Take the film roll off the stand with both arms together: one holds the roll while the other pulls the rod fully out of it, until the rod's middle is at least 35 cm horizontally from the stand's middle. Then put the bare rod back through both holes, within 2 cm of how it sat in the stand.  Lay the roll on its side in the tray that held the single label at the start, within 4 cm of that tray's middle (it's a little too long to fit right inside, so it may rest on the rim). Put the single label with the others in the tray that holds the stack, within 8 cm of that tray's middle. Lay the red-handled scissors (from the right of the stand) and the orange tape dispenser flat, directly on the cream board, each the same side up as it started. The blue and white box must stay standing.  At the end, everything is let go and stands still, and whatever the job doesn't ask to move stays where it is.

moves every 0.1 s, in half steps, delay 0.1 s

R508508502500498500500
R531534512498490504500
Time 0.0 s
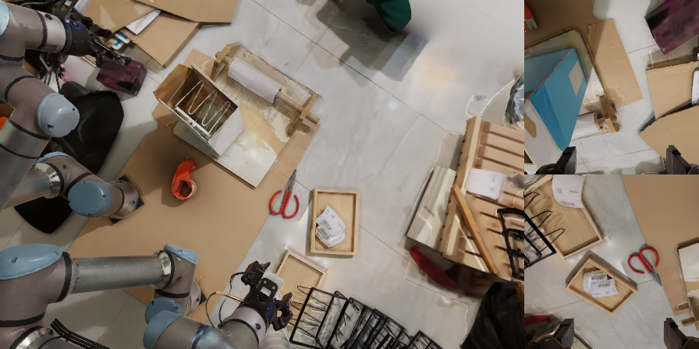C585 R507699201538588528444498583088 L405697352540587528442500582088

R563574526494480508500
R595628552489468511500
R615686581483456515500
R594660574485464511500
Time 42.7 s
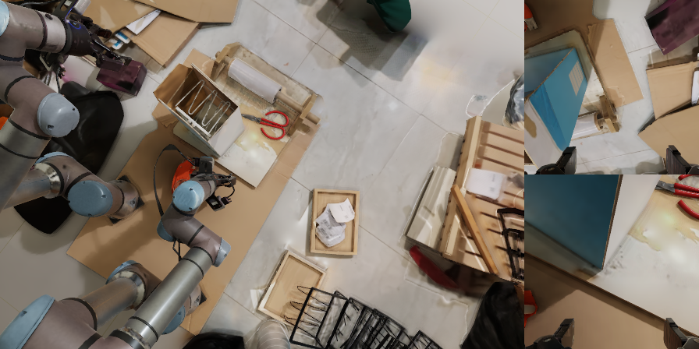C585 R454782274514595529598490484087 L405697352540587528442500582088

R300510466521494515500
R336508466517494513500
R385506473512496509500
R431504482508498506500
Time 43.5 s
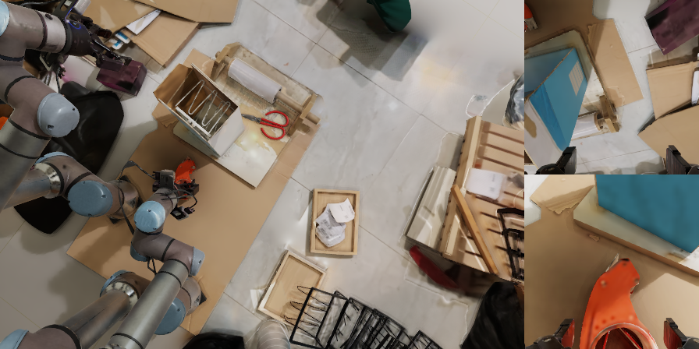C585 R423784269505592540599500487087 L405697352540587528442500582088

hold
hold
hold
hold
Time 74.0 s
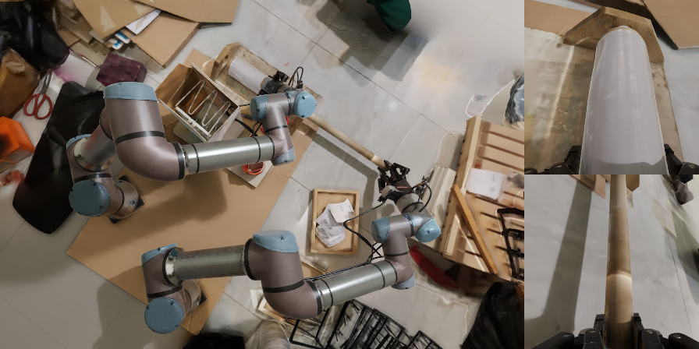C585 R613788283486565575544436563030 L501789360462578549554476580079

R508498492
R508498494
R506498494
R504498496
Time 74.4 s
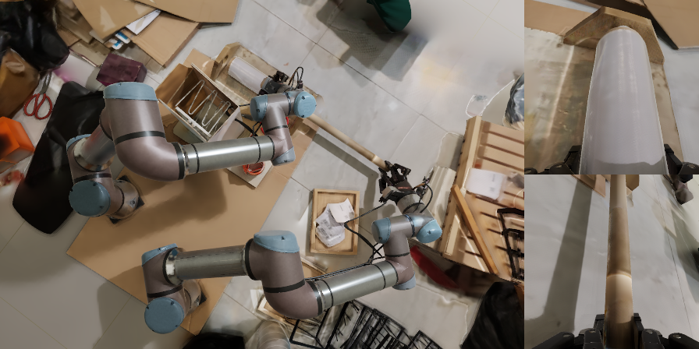C585 R614788282486565575544436563030 L501789360462578549554476580079

R504496496
R502496496
R502496496
hold
hold
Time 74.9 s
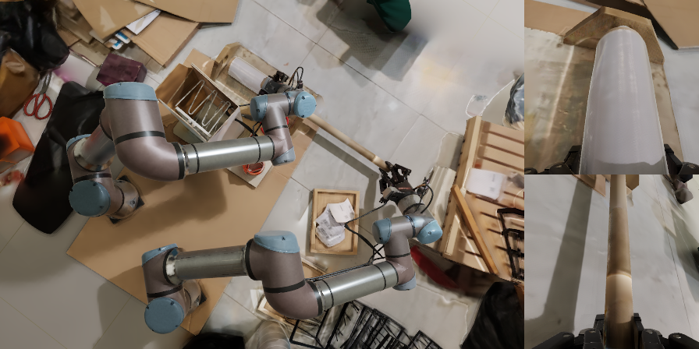C585 R614788282486565575544436563030 L501789360462578549554476580079

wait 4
R496498504 L498490500
R492498508 L498478500
R489500509498500502490 L498468500
R487500511 L500456500
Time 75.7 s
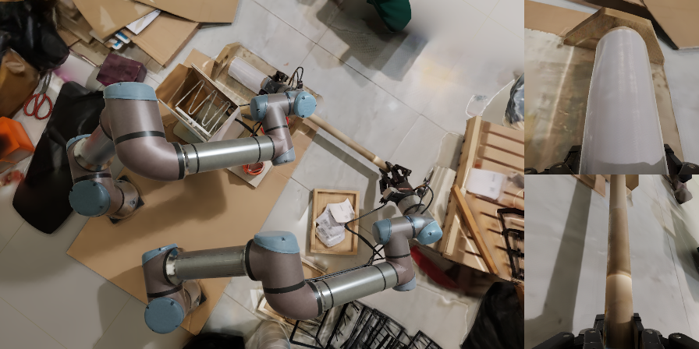C585 R614788282486564575544436563030 L500789360462578549554476580079

R485500513 L502446502
R485502511 L502444502
R485502511496500502490 L502444502
R479502517 L502444500
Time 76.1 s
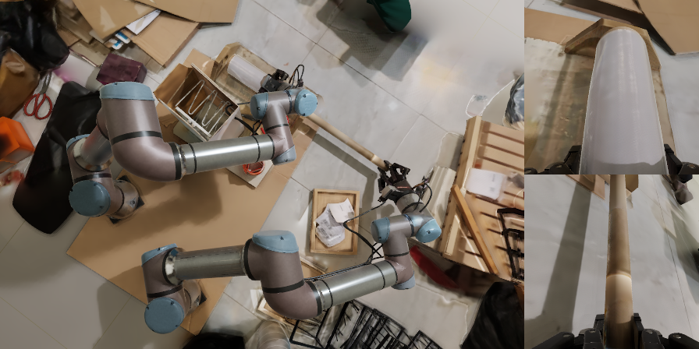C585 R612788283486565575545437563030 L500784360461578549555476580079

R471502520494500504490 L502444500
R464502526494500506490 L502444500
R462502528492500506490 L502444500500500498490
R460502530492500506490 L502444500
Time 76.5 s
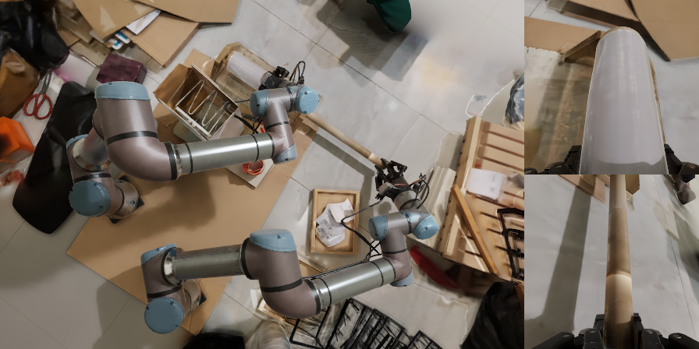C585 R609788285485566573546439565030 L500779360461578549555476580079

R458502530492500506490 L504444500500498496490
R458502530492500506490 L504444500
R458502530492500506490 L504444500
R467500524494500504490 L502454500
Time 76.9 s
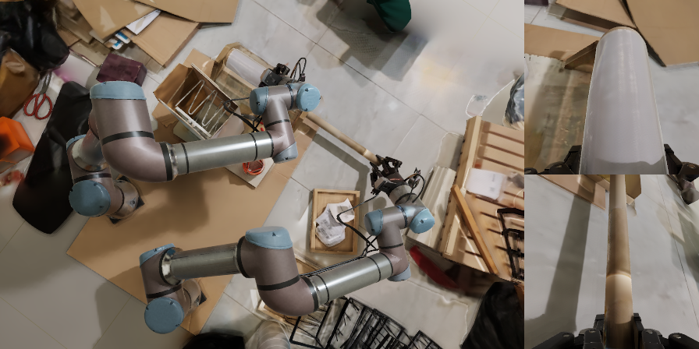C585 R605788288483568571547442567030 L500773360462578549554476581079

R467500524494500504490 L502454498498498498490
R467500524494500504490 L504454498498496496490
R462502526492500506490 L504450498498496496490
R460502528492500506490 L506448498498494496490
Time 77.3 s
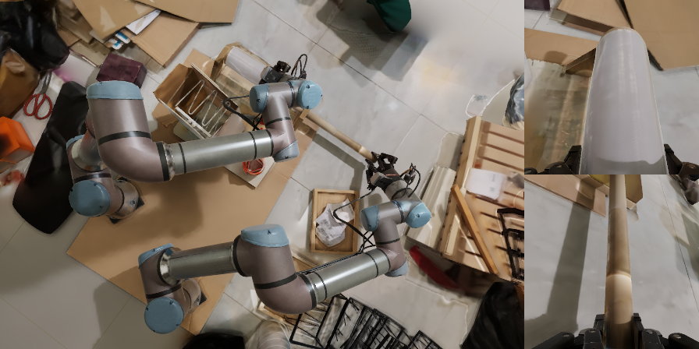C585 R600788291482570569548445568030 L501768359462579548553476581079

R458502530492500506490 L506446498498494496490
R458502530492500506490 L506446496498494496490
R458502530492500506490 L506446496498494496490
R458502530492500506490 L504446496500494496490
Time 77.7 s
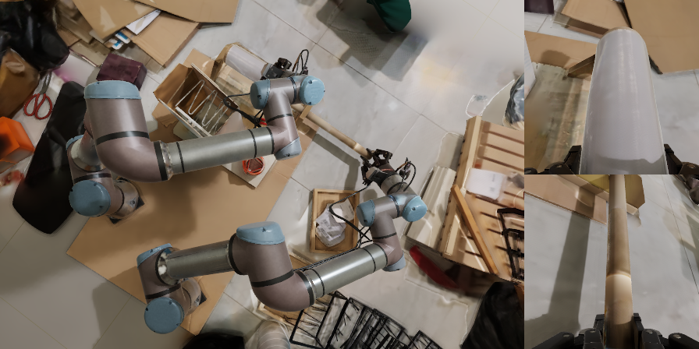C585 R596788294480571567550448570030 L501763359462580547551476582079

R467502524494500504490 L504454498500496496490
R467502524494500504490 L504454498500494496490
R467500524494498504490 L506454496498494494490
R462500526492498504490 L506450496498492494490
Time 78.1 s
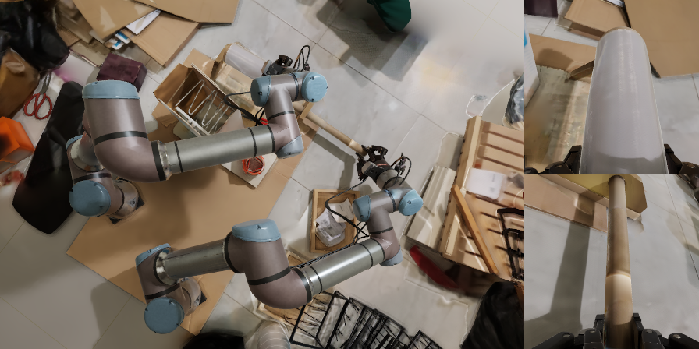C585 R591788297479573565551451571030 L502758359462580546549476584079

R460500528492498506490 L506448494498492494490
R458502530492500506490 L508446494498492494490
R458502530492500506490 L508446494498492494490
R458502530492500506490 L508446494498492494490
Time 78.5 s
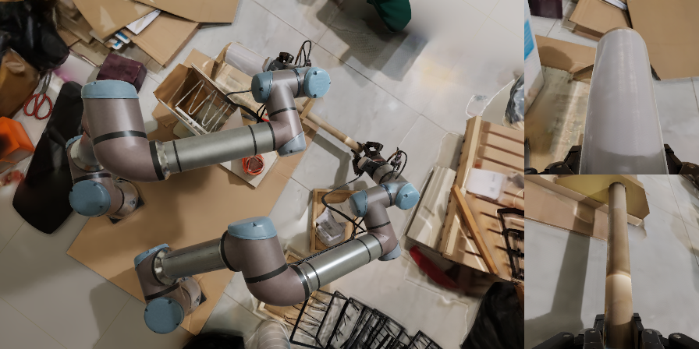C585 R587788300477574563551454573030 L503753358462581544546475585079

R458500530492500506490 L508446494498492494490
R467500524494500504490 L506456496498492494490
R465500524494500504490 L506456496498492494490
R465500524494500504490 L506456496498492494490
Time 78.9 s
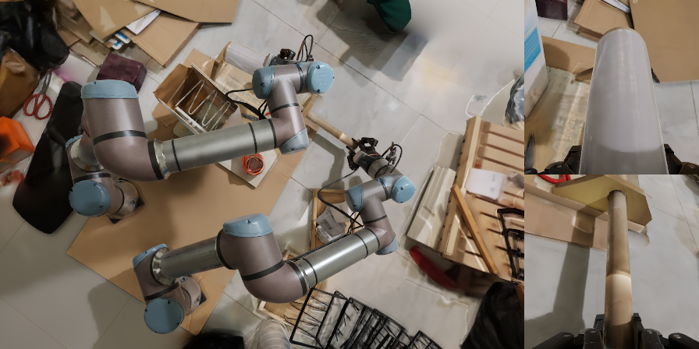C585 R582788304476576560552458574030 L504747357462583542543475587079

R462500526492500506490 L506454496498492494490
R460500528492500506490 L506452494498492494490
R458498528492500506490 L506452494498492494490
R458498530492500506490 L508452494498492494490
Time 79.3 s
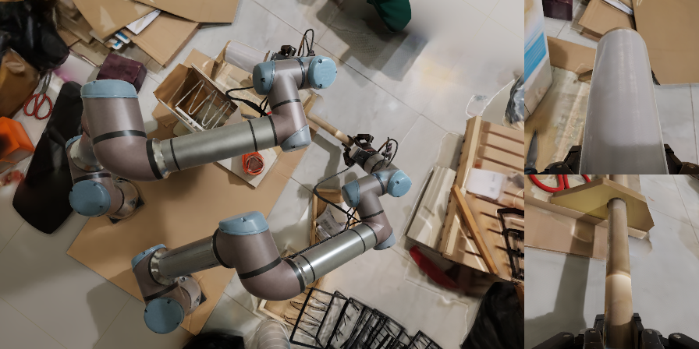C585 R578788306474577558553461575030 L505742357463584540540475588079

R458498530492500506490 L508452494498492494490
R458498530492500506490 L508452494496490496490
R465500524494500506490 L506460496498492496490
R465500524494500504490 L504460496498492496490
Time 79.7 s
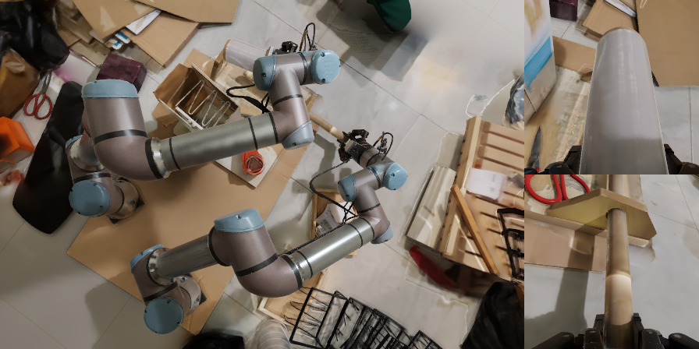C585 R573787310473578556554465576030 L506736356464585539536475590079

R465500524494500504490 L504460494498492496490
R462500526492498506490 L504458494498492496490
R460498528492498506490 L504454492498492494490
R458498528492498506490 L504454492498492494490
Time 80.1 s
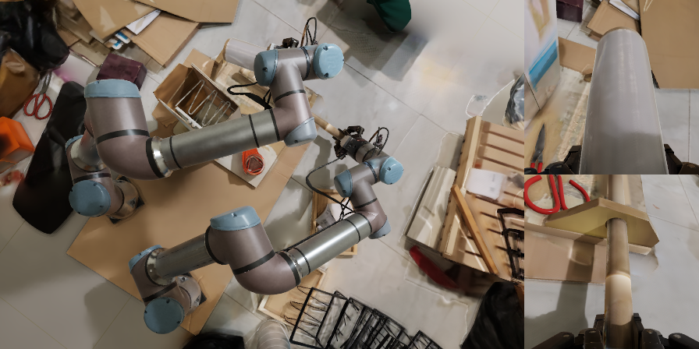C585 R569787313471579554555468577030 L506732355464586537533475591079

R460496530492500506490 L504452492496492494490
R458498530492500506490 L504452492496490494490
R460496530492500506490 L504452494496490494490
R467498524494500504490 L502460494498492496490
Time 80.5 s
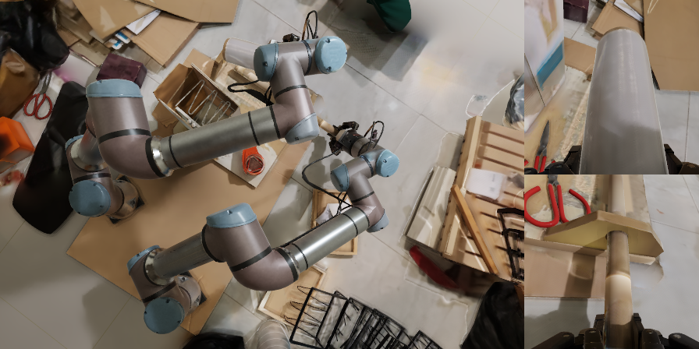C585 R564787316469580551555472578030 L507726354465587535529475592079

R477498517 L502472496498494498490
R485498511 L500482498
R492500508498500500526 L500490500
R496500504498500500526 L500494500
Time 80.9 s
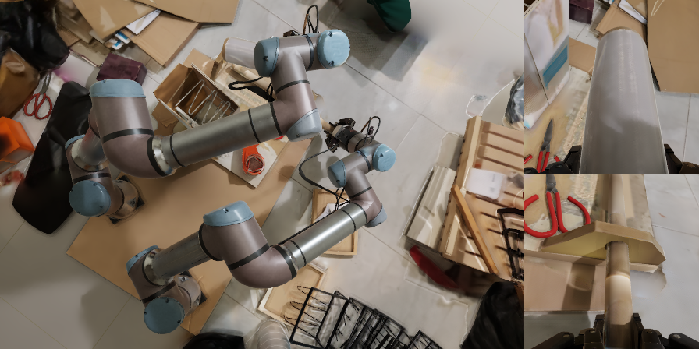C585 R561786318468581549556474579030 L507723354465588533526475593079

R498502502500500500526
R500502500500500500526
R502502500500500500525
R502502500500500500508
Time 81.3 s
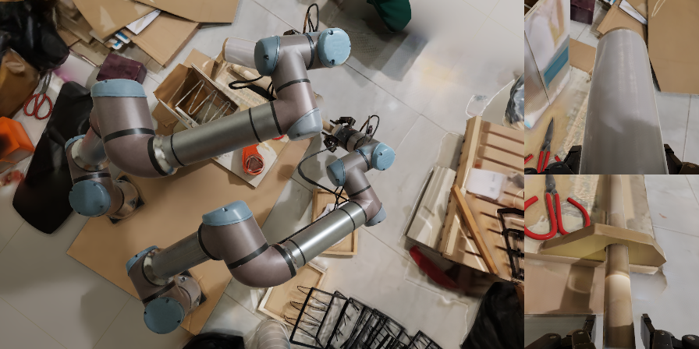C585 R560786319468581549556475579052 L507722354465588533526476593079

hold
hold
hold
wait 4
R505472490 L495456488498492494490
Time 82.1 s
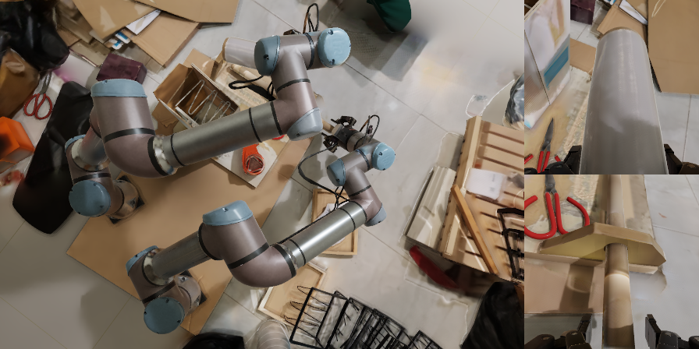C585 R560787319468581549556475579056 L507722354465588532526476594079

R509442481 L489412475497484488490
R503416486 L472372458495476484490
R494390496500500500500 L457350445493472482490
R479382513 L434348434493470482490
R479406515 L441380446493476486490
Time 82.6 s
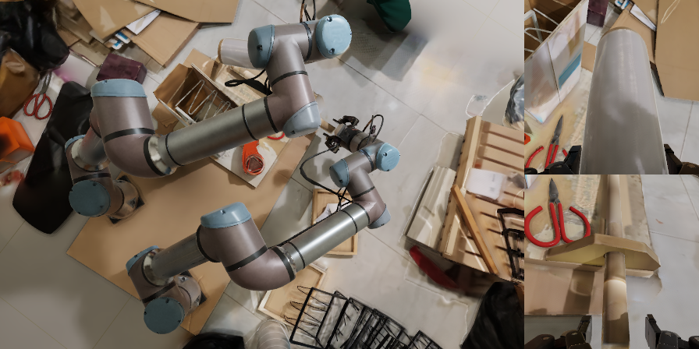C585 R561779317467581549556475579056 L505710350467590528516476596079

R468404526500500502500 L429382442495476484490
R460402534500500504500 L416390435495478486490
R453392541 L400386426493476484490
R447384547498500504500 L387382417493476484490
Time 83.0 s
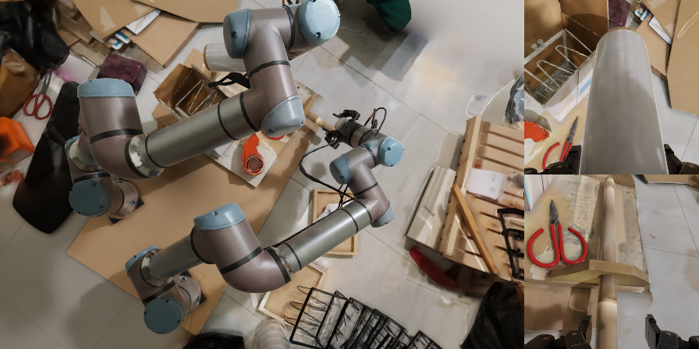C585 R557768320466581548556476579056 L497695343471593523505478597079

R458406538 L410410435495482488490
R456404539 L406408432495482488490
R455402541500500502500 L402408430495480488490
R451392545500500504500 L390398423495478486490
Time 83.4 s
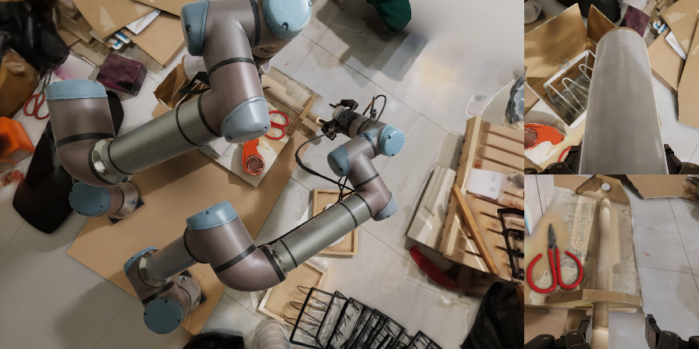C585 R552757325465581548556478579056 L485683334475595518495480598079

R447384549 L381390417493476486490
R456406537 L406412434495482488490
R456404539500500502500 L404410434495482488490
R454402539498500502500 L404410434495482488490
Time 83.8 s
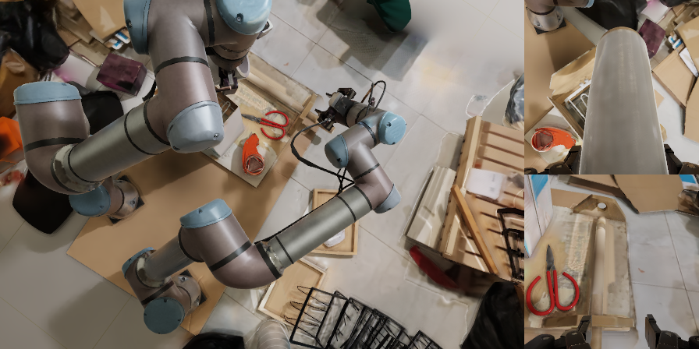C585 R547745330464580547557479580056 L472672325479597513485483597079

R449392545 L398404428495480488490
R458414536 L419424443497484490490
R470442526 L442446459496488492490
R481468515 L465468476498494496490
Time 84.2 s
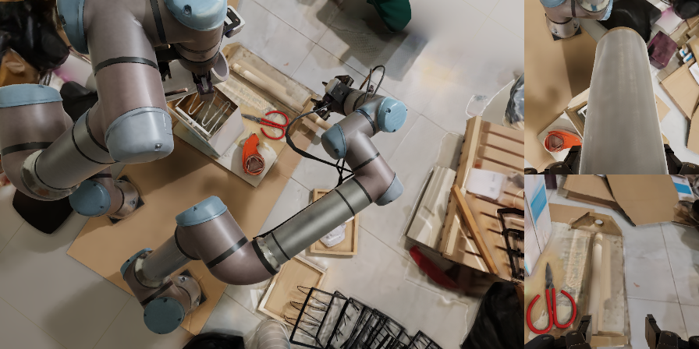C585 R541733334463580547557480580056 L462662318482598510477486596079

R490482507 L481482487
R494492504 L490490493
R496496502 L494494496
L496496498
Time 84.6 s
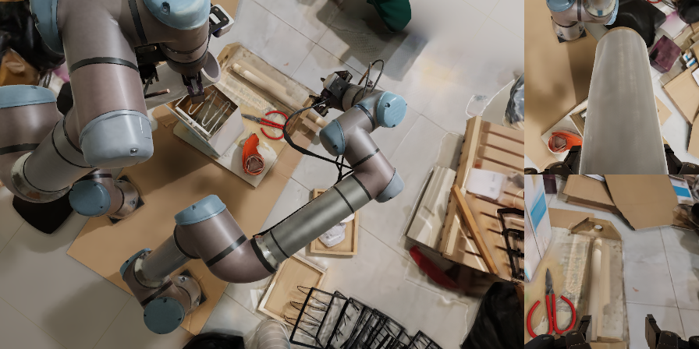C585 R540731336463580547557480580056 L459659316483598509475487596079

hold
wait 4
R479530525498500506500
R417610583491498518500
R327714650482498531500
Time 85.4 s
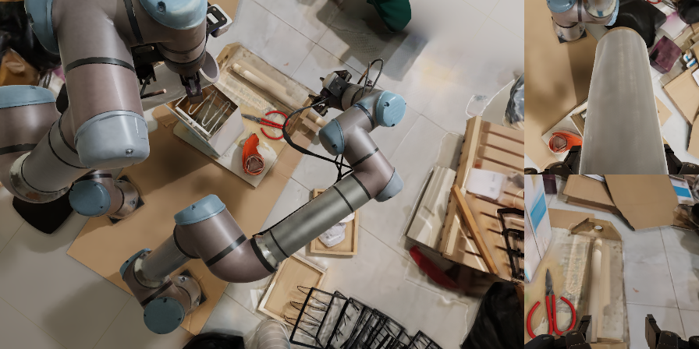C585 R539731337463580546557480580056 L458658315483598509475487596079

R338706639482498529500
R367664608487498521500
R315710619481498525500
R355664588485498519500
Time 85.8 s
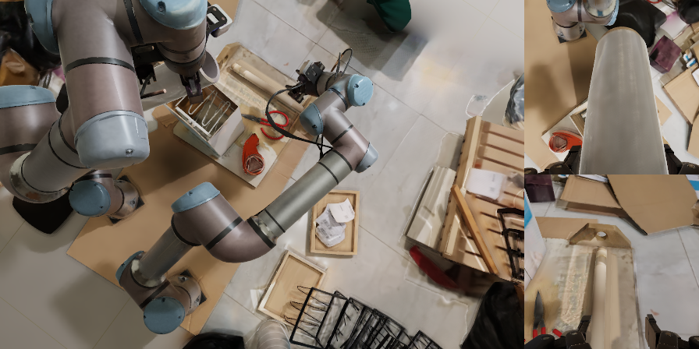C585 R521752352454579541558492581056 L458658315483598509475487596079

R298712602479498525500
R341664575483500519500
R346654563483500519500
R391608540487500513500
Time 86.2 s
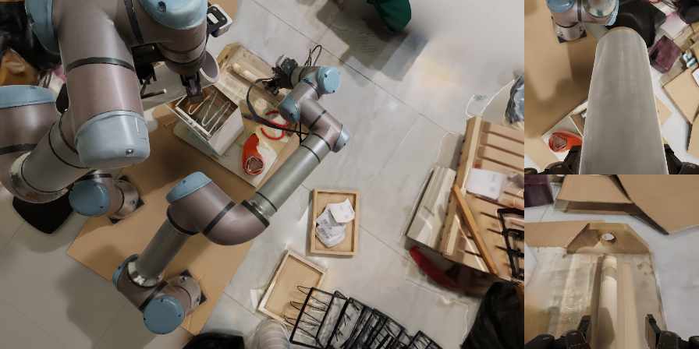C585 R501774364447577535558502582056 L458658316483598509475487596079

R430572524491500510500
R459544514494500506500
R480526507
R490516503
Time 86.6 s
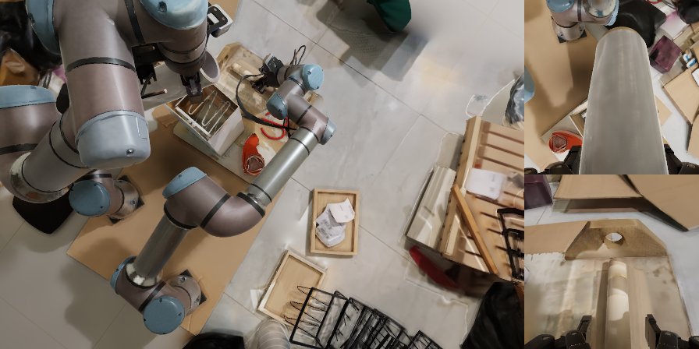C585 R491783367444576532557508582056 L458658316483598509475487596079

R496510502
R498506502
hold
hold
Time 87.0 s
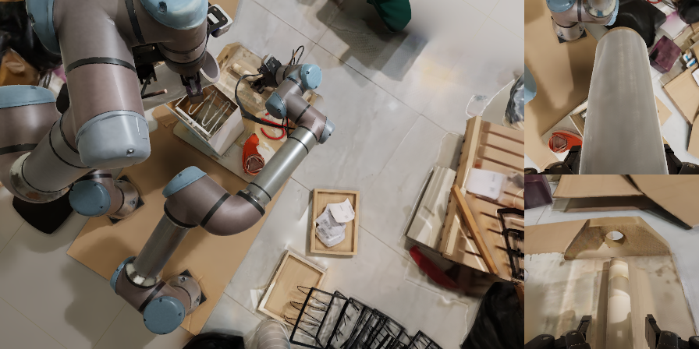C585 R490785368443576531557509581056 L458658316483598509475487596079

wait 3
R496506504
R490514507
R481522511
R477528515
R473532514
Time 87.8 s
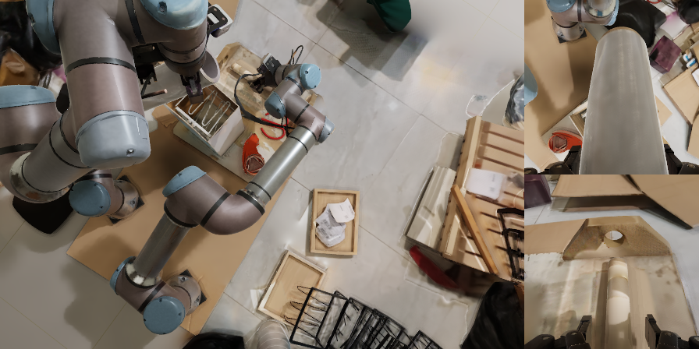C585 R489786369443576531557509581056 L458658316483598509475487596079

R475530515
R477528515500502500500
R479528513
R481524511
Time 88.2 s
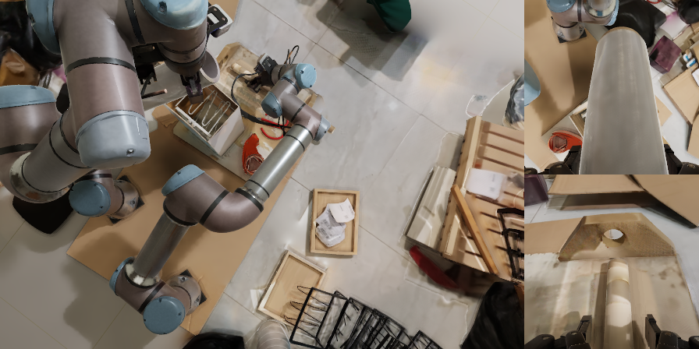C585 R486790371443576531557509581056 L458658316483598509475487596079

R488518507
R492512504
R494508502500500500460
R496506500500500500460
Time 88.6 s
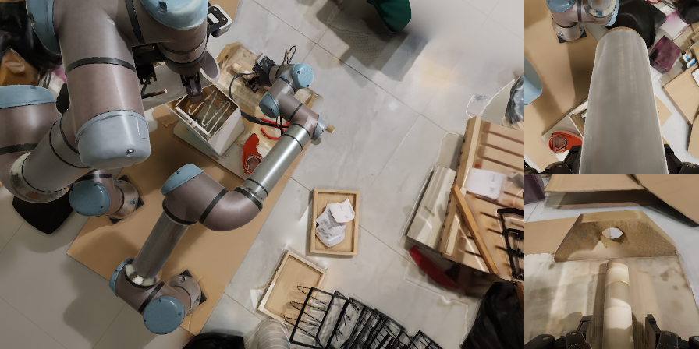C585 R485792372444576532558509581056 L458658316483598509475487596079

R496504500500500500460
hold
R498502500500500500460
R500500500500500500469
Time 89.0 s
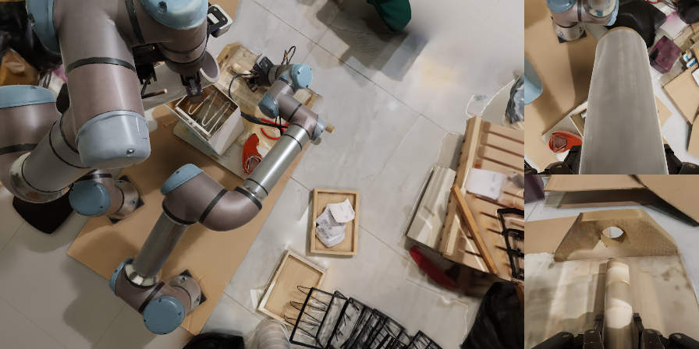C585 R484792372444576532558509581030 L458658316483598509475487596079

R500500500500500500470
R500500498500500500470
hold
hold
hold
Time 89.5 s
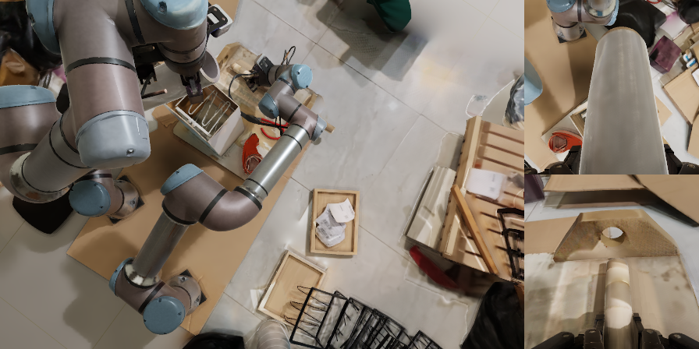C585 R484792372444576532558509581030 L458658316483598509475487596079

hold
R500490498502500502490
R500482498504500506490
R494470500505498510490
R490456501509498513490
R492458504507498510490
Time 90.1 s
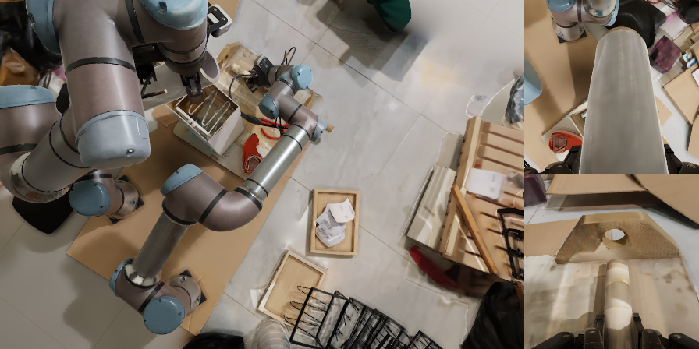C585 R483792371442574533558509581030 L458658316483598509475487596079

R494464506508498508490
R496474506506500504490
R498480506
R498484506
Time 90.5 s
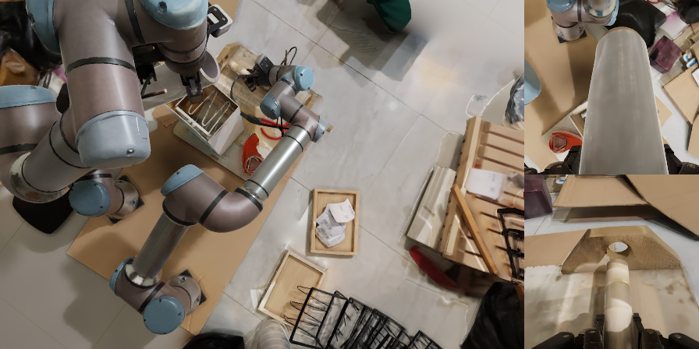C585 R482789372439571534557510582030 L458658316483598509475487596079

R498486506
R496488506
R496488506
R494488506
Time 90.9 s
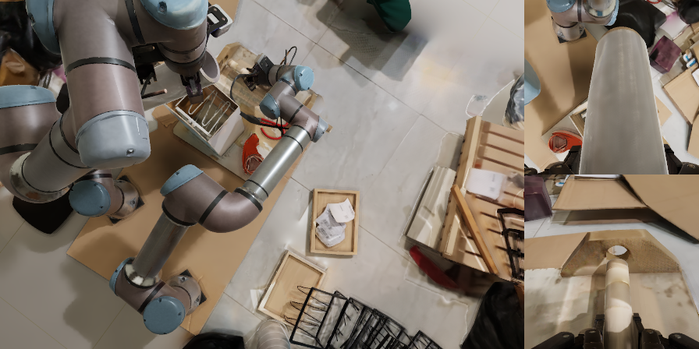C585 R481788372438571535557509582030 L458658316483598509475487596079

R498490506
R498490504
R500490504
R502490502
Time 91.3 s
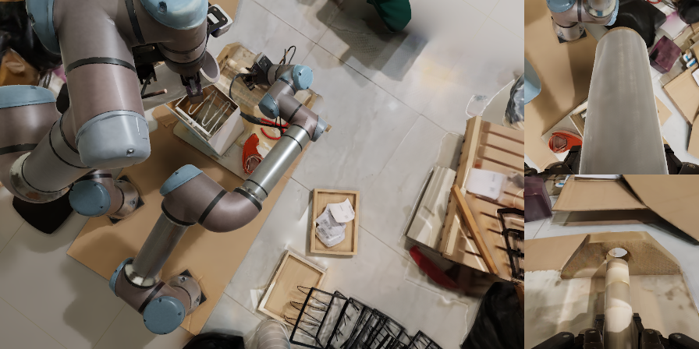C585 R481788373438571535557509582030 L458658316483598509475487596079

R502490502
R502490502
R502492502
R502494502
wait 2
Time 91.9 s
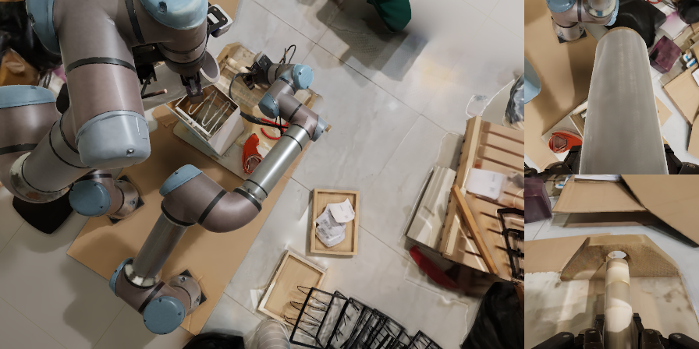C585 R481786373439571535557509582030 L458658316483598509475487596079

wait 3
R498504502
R498506504
R496506506498502498490
R496508508
R496510508
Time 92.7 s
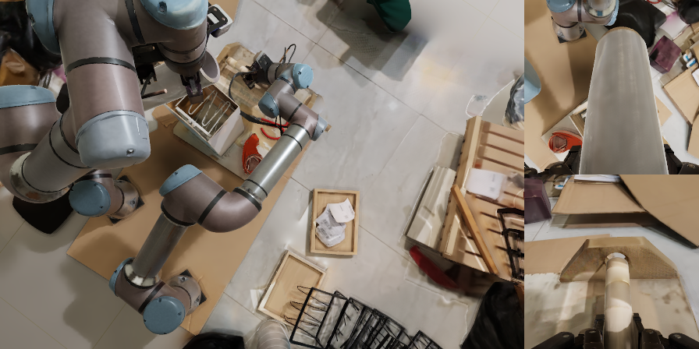C585 R481786374439571535557508582030 L458658316483598509475487596079

R496510506
R496510504
R496508502
R496508502
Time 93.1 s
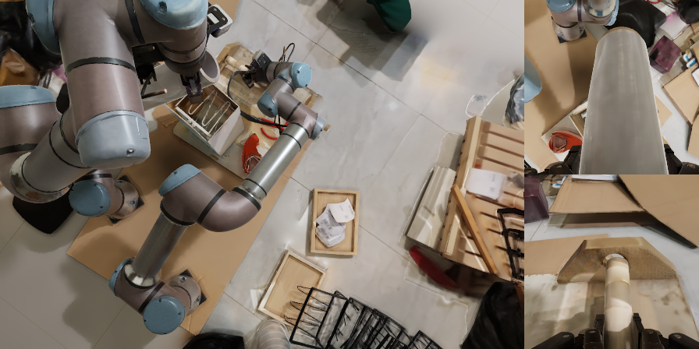C585 R480786374440572535558508581030 L458658316483598509475487596079

R496508502
R494508502
R494508502
R492506502
R492504502
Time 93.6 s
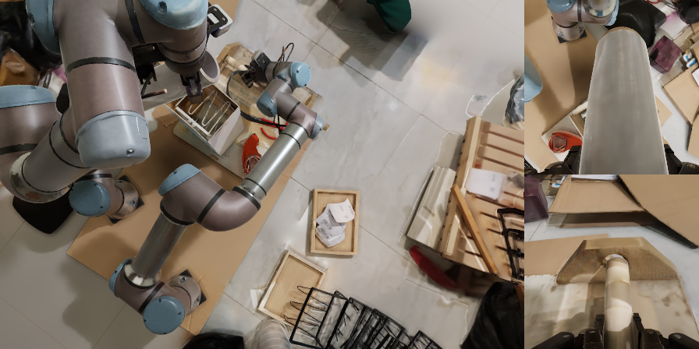C585 R480787375440572535558508581030 L458658316483598509475487596079

R492504500
R492504500
R492504500500498500490
R492502502
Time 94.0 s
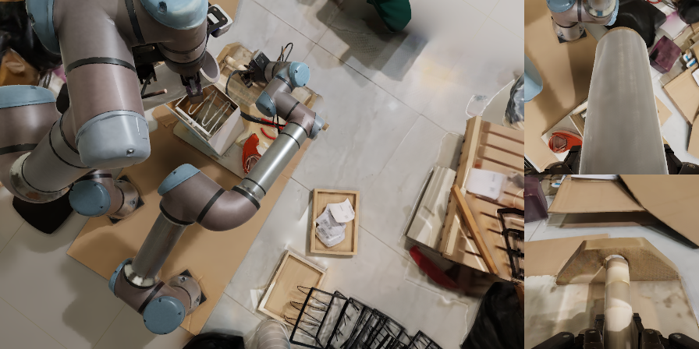C585 R479787375440572535558508581030 L458658316483598509475487596079

R494500500
hold
hold
hold
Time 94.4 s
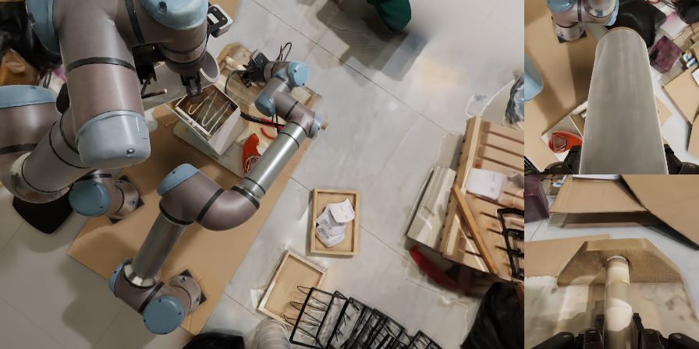C585 R478787375440572535557508582030 L458658316483598509475487596079

hold
R492500506
R483500511
R475500519
R469500524
R466502526
R466502526
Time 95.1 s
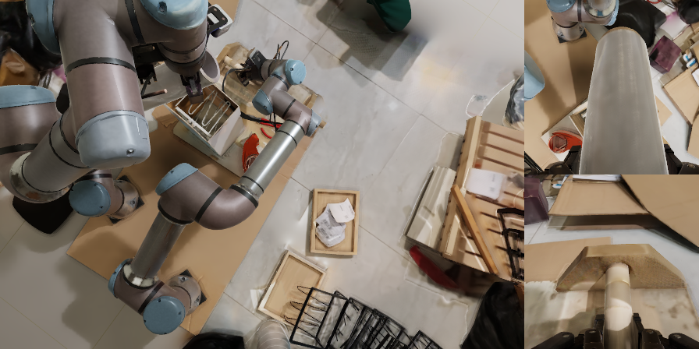C585 R475787377440572535557508582030 L458658316483598509475487596079

R467500524
R477500519
R483500513
R492500508500500500526
